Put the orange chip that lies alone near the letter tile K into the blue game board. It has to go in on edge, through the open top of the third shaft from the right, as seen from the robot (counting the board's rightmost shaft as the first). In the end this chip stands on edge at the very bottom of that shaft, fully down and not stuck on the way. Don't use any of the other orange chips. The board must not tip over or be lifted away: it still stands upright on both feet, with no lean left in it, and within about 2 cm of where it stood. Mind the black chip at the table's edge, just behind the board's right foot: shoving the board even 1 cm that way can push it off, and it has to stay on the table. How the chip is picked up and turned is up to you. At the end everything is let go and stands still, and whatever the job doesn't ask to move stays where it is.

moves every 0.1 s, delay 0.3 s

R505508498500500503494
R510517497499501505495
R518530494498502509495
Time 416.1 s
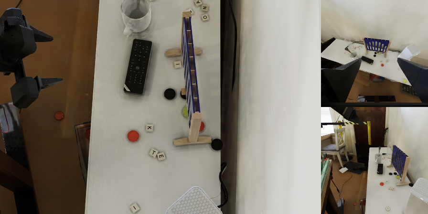C572 R450749351576561521526501403086

R522539494498502512500
R526548492497502515492
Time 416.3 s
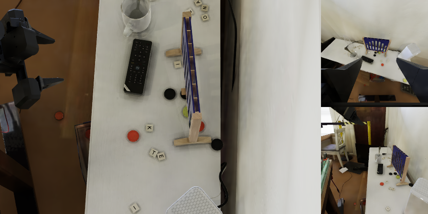C572 R451751350575563521526501403080

R528551492497502516500
R528553491497502516493
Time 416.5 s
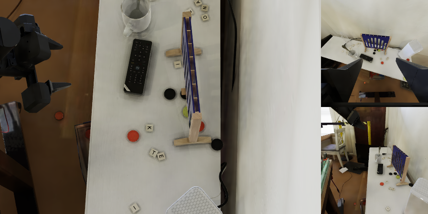C572 R456760348569570518523502403073

R526554491497502516500
R524555492497502516493
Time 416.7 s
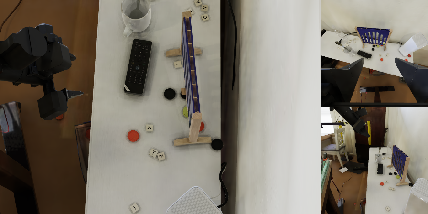C572 R460767347563576516522502403072

R524556492497503516500
R523557492497503516493
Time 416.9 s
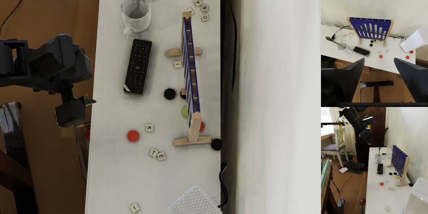C572 R467781345552585513520502402066

R522556493497502516500
R520557493497502517493
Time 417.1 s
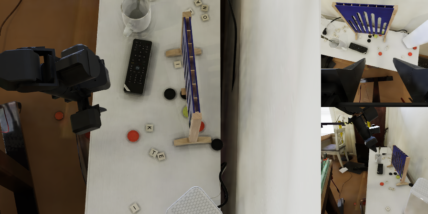C572 R471792344542590510519503402060

R518558494497503517500
R516558494497503516493
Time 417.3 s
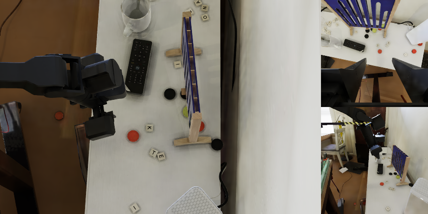C572 R475804343531595508517503401056

R514559495497502516500
R511554495497502515500
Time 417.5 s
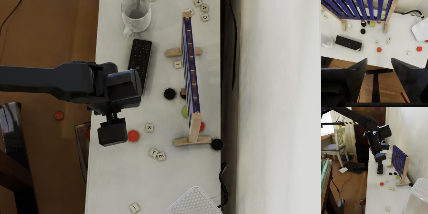C572 R478813342523597506516502401054

R509549497497502513500
R505540498498502510500
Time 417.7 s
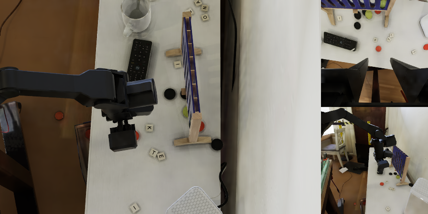C572 R481825341512599504514502401049

R503534498498502508500
R502523499499501504500
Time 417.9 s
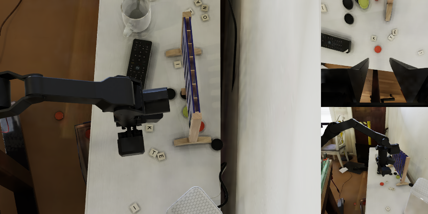C572 R483838340499600501512501401049

R501515500
R500507499
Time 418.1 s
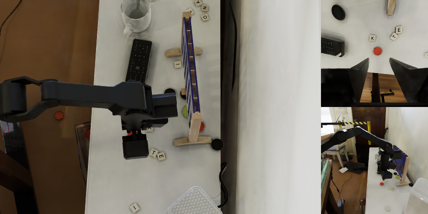C572 R483845340493600500511500401049

R500503499
hold
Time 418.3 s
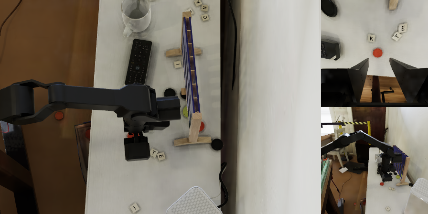C572 R484848340492600499510500401049

hold
R500502500
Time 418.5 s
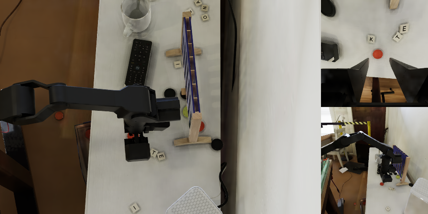C572 R484849340492600499510500401049

R500504500
R499505500
R499505500
R499505500
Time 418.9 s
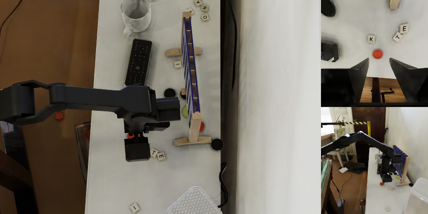C572 R484850340492600499510500401049

R499505501
R499505501
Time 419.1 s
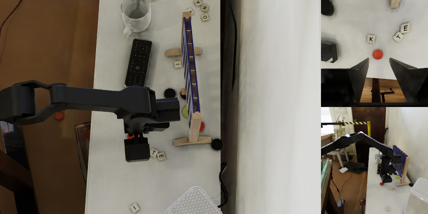C572 R483850339492600499510500401049

R499505500
R499505499
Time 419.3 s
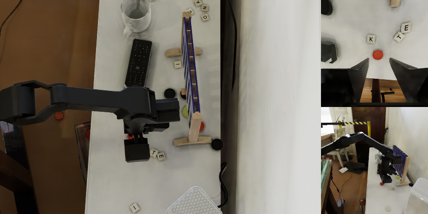C572 R483851339492600499510500401049

R500505499
R499506500
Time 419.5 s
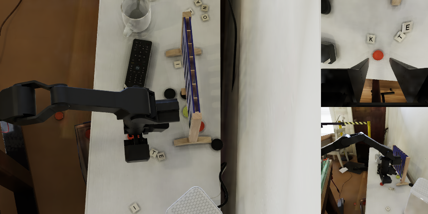C572 R483852339492600499510500401049

R499505500
R500505500
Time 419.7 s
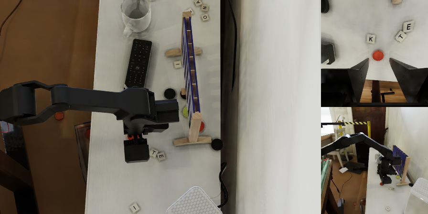C572 R483853339492600499510500401049

R500505500
R500505500
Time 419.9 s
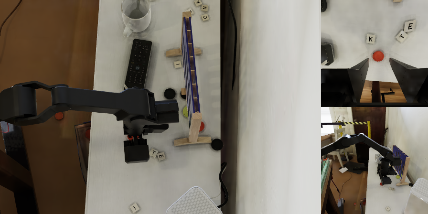C572 R483854339492600499510500401049

R500503500
R500504500
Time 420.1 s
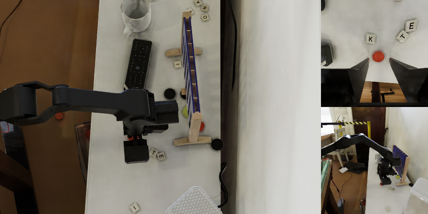C572 R483855339492600499510500401049

R500504500
R500505500
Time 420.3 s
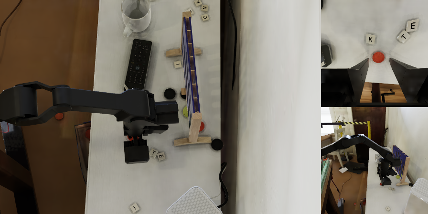C572 R483856339492600499510500401049

R500504500
R500504500
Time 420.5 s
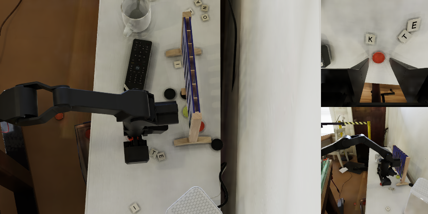C572 R483857339492600499510500401049

R501504500
R500505500
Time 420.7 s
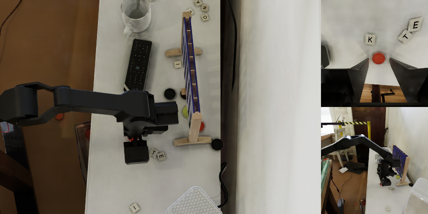C572 R482857339492600499510500401049

R500505500
R500504500
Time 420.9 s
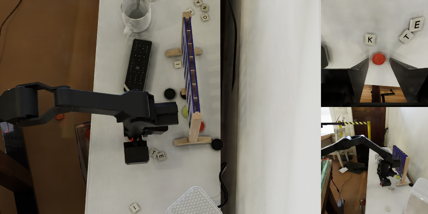C572 R483858339492600499510500401049

R500500500
hold
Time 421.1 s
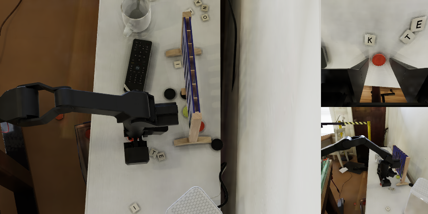C572 R483859339492600499510500401049

hold
R499500500
R499499500
hold
R499499499500500500474
